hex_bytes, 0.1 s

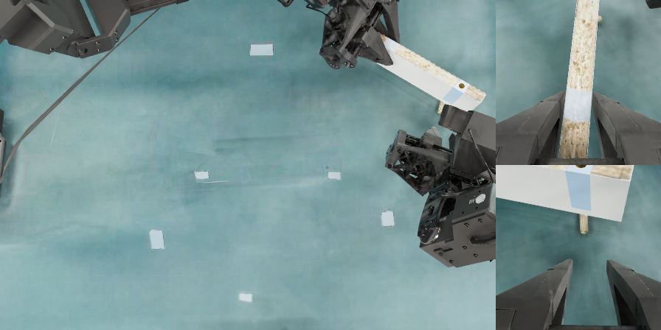R 285 641 190, 30 53 79, 93 1 -36, 25. L 211 634 311, 70 59 -40, -49 0 -87, 16. Camera 687, 0 98 22, 100 0 0

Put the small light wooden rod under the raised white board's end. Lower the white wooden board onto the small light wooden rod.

8008008007E87F680C95080A7FE7F9800800800FFF
